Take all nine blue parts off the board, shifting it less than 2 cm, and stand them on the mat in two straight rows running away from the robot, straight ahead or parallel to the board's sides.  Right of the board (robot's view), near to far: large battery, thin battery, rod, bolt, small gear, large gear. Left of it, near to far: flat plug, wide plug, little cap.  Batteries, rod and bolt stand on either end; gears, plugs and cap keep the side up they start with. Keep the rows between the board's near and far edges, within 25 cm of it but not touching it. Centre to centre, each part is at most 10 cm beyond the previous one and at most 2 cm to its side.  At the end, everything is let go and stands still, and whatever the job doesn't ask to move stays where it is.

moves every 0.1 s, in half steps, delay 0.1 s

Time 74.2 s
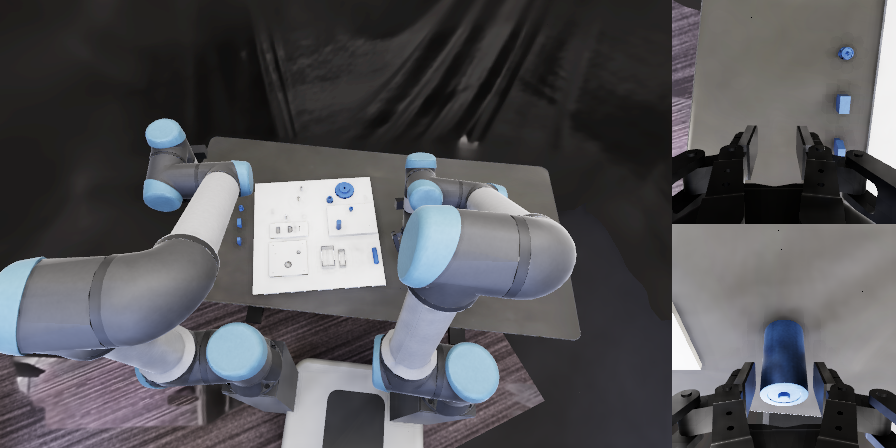C561 R560758363505586449600501510041 L409737395500600500600500509028

R500476504545500504500
R500476504545500506500
R497476505545500506500
R497476505545500506500
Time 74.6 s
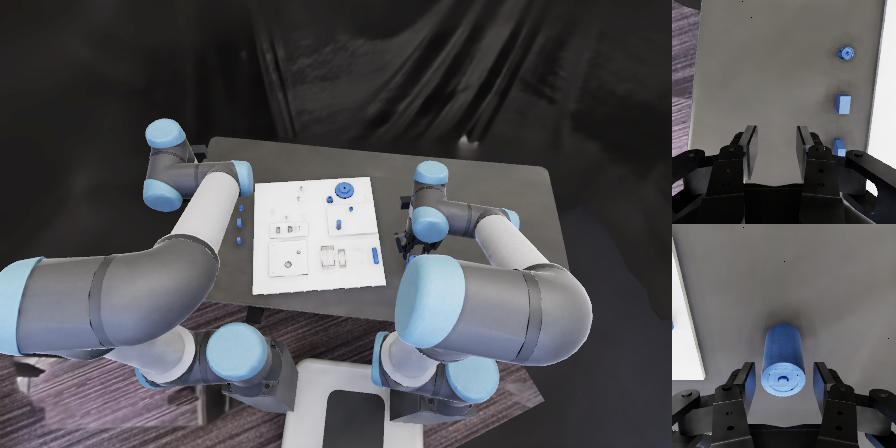C561 R560754364502597474599501510041 L409737395500600500600500509028

R498476504545500504500
R500476504544498503500
R500476504544498503500
R500474504545498506500
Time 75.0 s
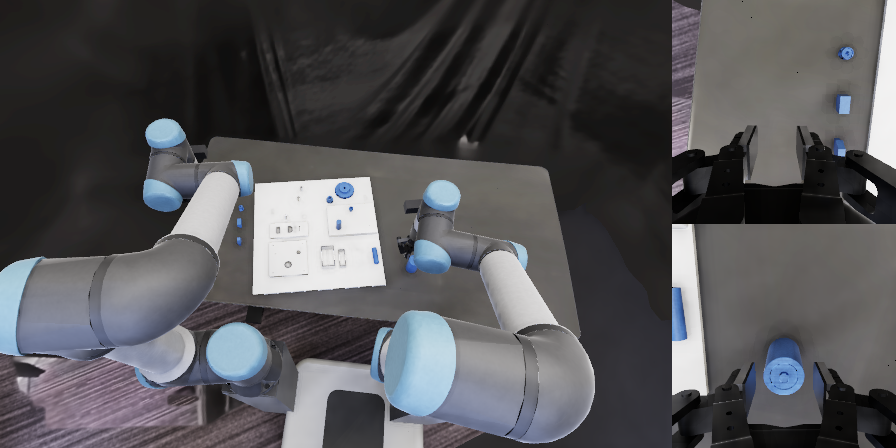C561 R560750365499600502599500511041 L409737395500600500600500509028

R498474504545500506500
R498482504529500505500
R499492502513500500500
hold
